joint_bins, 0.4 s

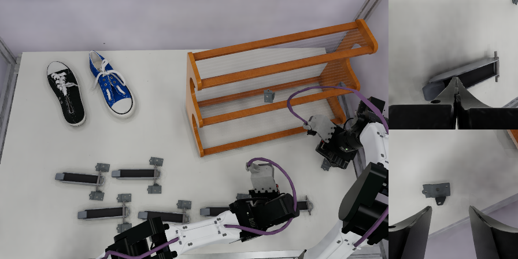R joints -27 113 83 -54 -11 -83, 344 -481 43, 17 13 -98, 83 -56 7, 56. L joints -74 141 111 -18 -24 -69, 207 -283 32, 55 -49 -67, -11 -84 53, 0. Camera 7 2 1003, 41 -5 -91, -4 -100 4

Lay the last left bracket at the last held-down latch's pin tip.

128 131 124 135 128 126 150 128 128 128 128 128 128 0
